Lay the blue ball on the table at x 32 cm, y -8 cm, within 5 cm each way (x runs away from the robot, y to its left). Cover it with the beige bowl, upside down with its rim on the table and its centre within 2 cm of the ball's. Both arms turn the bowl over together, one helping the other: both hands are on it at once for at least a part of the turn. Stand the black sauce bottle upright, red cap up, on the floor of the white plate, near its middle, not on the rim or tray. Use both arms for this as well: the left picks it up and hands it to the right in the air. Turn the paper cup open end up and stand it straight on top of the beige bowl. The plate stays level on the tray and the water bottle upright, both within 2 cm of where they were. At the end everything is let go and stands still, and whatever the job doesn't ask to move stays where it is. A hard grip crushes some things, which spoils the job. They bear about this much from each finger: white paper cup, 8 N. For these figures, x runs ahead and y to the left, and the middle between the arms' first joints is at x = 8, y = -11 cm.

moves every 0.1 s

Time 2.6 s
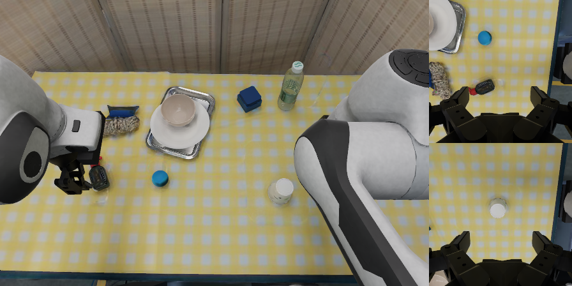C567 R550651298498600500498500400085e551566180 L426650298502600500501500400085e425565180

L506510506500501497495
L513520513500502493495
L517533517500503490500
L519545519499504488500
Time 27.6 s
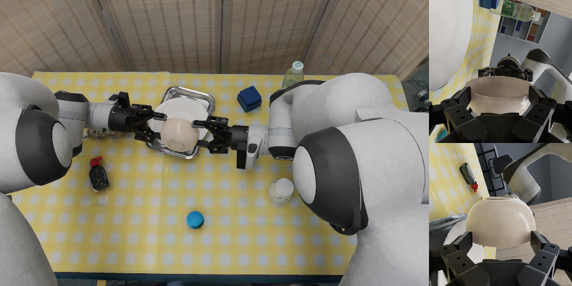C567 R478693337402509515495405530080e544580273 L459694342599507485511405529080e413594282

R498494446469497502500 L526494436472497508500
R498493445469497501500 L526493435472496508500
R498493445470498500500 L526494435473495509500
R498493445470499499500 L526494436473493509500
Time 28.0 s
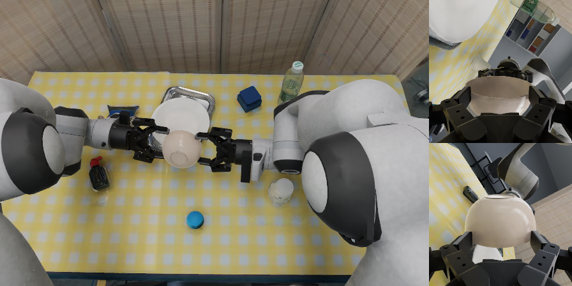C567 R480693325401510513499416555080e546576269 L461695329599509487514418555080e415587277

R498495445470500497500 L527496437474492510500
R497497445470500495500 L527498438475491511500
R497499446470500494500 L527502440475491512500
R497501446470500493500 L526503440475491513500
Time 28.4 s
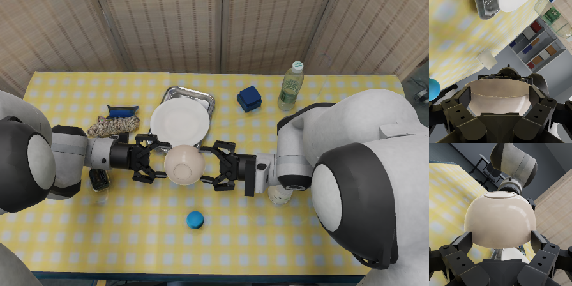C567 R482695313402516513500434576080e546572264 L463696316599515493515436576080e417579270

R496503447471500492500 L526505441475492514500
R496505447471499491500 L526506441475493514500
R496506448471498491500 L525508442475494514500
R495507448471498490500 L524509443475495513500
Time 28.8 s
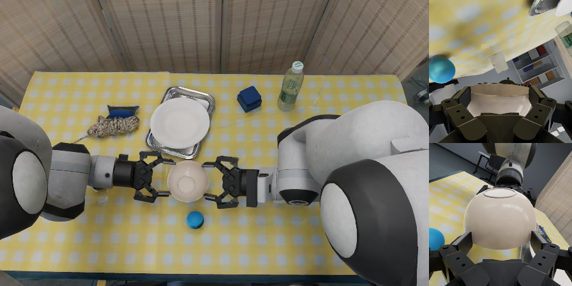C567 R485698302404525512500457590080e546569259 L465700304597526497514460590080e420572262

R495508449471496490500 L523510444475496513500
R494509450471496490500 L522511445475497513500
R494509453471495490500 L521511448475498514500
R494510456471495489500 L521511451475499514500
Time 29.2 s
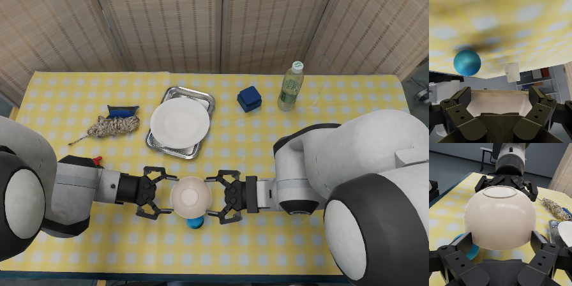C567 R487703292406535504498483599080e546567255 L467705293593536494512485598080e423569257

R494518459478495484500 L520518455482499518500
R494526461485495480500 L518525457489500522500
R492520468491494483500 L517519465495501518500
R490521475495495487500 L516518473498502513500
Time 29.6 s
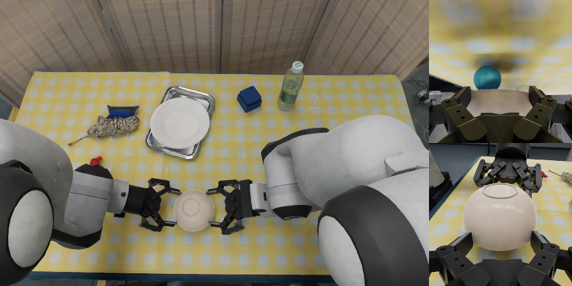C567 R488710285413549497495497600080e544566254 L468714285585552491511500599080e427567255

R489521481497497491500 L515516480500502509500
R488523485497497492500 L514517485501502507500
R489525486497497493500 L514518486501503506500
R488525487498497494500 L513518487501503505500
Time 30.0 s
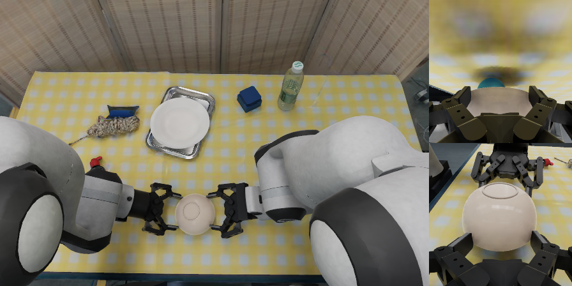C567 R489715283416555497495498600080e542567255 L468719284580559492510501600080e429568256

R488523489498497495500 L513515489501504504500
R488520490498497497500 L512512491502504502500
R489518491498496498500 L512510492502504501500
R490517492499496498500 L512509493502504500500
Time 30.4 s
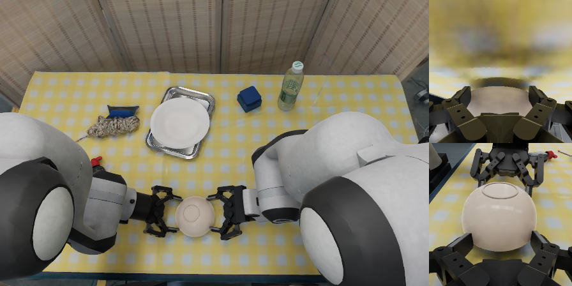C567 R488719283418556497495499600080e540569258 L468723283579561492509502600080e430570259

R491517492499497498500 L511509493502504500500
R492517492499497498500 L511510493502504500500
R492515492498497498500 L511507493502504500500
R492512492498497498500 L511504493502504500500
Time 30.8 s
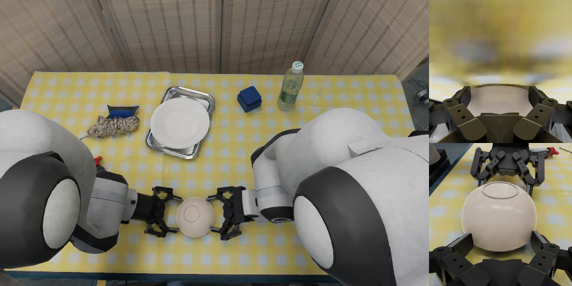C567 R488722283418557497495499600080e540571261 L468725283579561492510501600080e431572261

R492509491498497499500 L511503493501503500500
R492507491499497499500 L511503493501503500500
R492506491499497499500 L511503493501503500500
R492506491499497499500 L511503493501503500500
R492506491499497499500 L511503493501503500500
R492506491499497499500 L511503493501503500500
R492506491499497499500 L511503493501503500500
R492506491498497499500 L511503493501503500500
R492506491498497499500 L511503493501503500500
R492506491498497499500 L511503493501503500500
R492506491498497499500 L511503493501503500500
R492506491498497499500 L511503493501503500500
R491507487498497499500 L510503489501503500500
R490508484498497499500 L509503486501503500500
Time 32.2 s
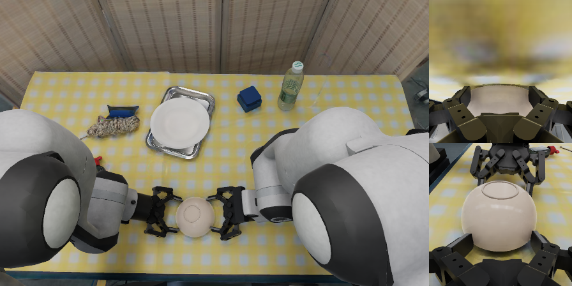C567 R488722283418557497495499600080e540572262 L468725283579561492510501599080e431572261

R491509484498497499500 L507503486501503500500
R492509484498497499500 L506503486501503500500
R496506485498496499500 L502503487501503500500
R500503486498496499500 L498502487501503500500
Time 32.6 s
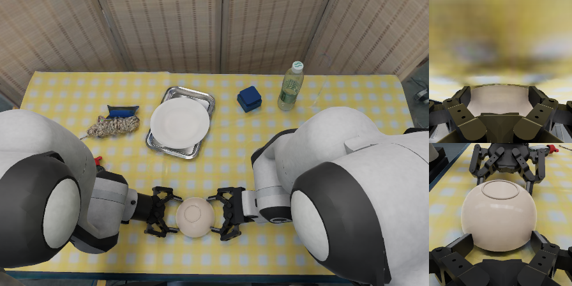C567 R488723283418557497496499600080e540572262 L468725283579561492510500600080e431572261

R504501486499496499500 L495501488501503500500
R507500486499496499500 L491499488501503500500
R509493487498496499500 L490493488500503500500
R510486488498496499500 L489487489500503500500
R510476490499497499500 L489477489500503500500
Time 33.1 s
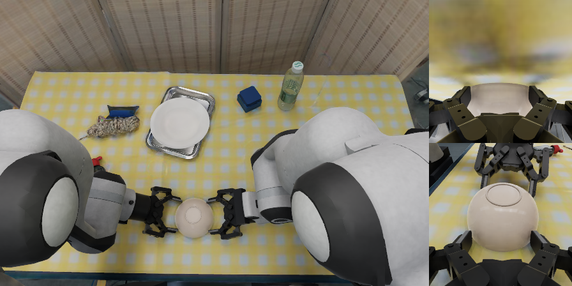C567 R489723281418557495493499600080e540571261 L466724283579560491511501599080e430571260

R511467493 L490468489
R510454504499501501500 L487460493502505503492
R510444514499503504500 L483455496504507505492
R508446525499505507500 L479460498506509507494
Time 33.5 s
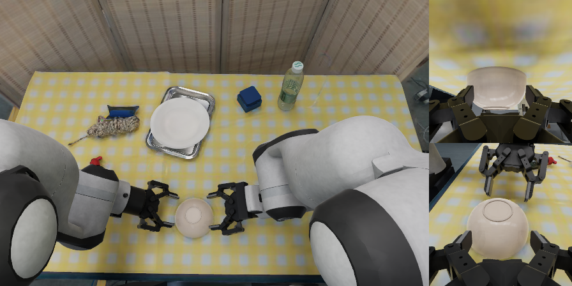C567 R489713285417555496493498600080e542566253 L464716286578561489515500599072e428566252

R507453531499507508500 L477467499507511509500
R505462533499507509500 L475476498508512511500
R505475524498505507500 L479486495506510510500
R502480527497504507500 L478491496506510511500
